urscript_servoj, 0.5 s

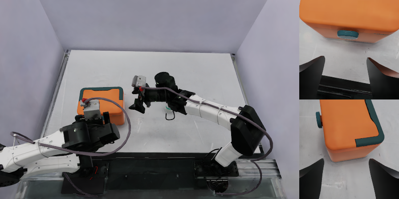R joints 48 91 64 5 -30 -18, 262 91 217, 18 93 -32, 98 -15 12, 70. L joints -70 44 47 -77 -55 -71, 152 238 189, 83 13 -54, 16 -99 0, 70. Camera -185 39 940, 52 -3 -85, -1 -100 3
servoj([0.8309, 1.5968, 1.1227, 0.0894, -0.5232, -0.3171]) # right
rq_move(48) # right
servoj([-1.2301, 0.7653, 0.8138, -1.3434, -0.9684, -1.2439]) # left
rq_move(49) # left

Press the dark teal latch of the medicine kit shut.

servoj([0.8325, 1.6018, 1.1271, 0.0941, -0.5136, -0.3127]) # right
rq_move(47) # right
servoj([-1.2284, 0.7673, 0.8124, -1.3336, -0.9610, -1.2411]) # left
rq_move(46) # left
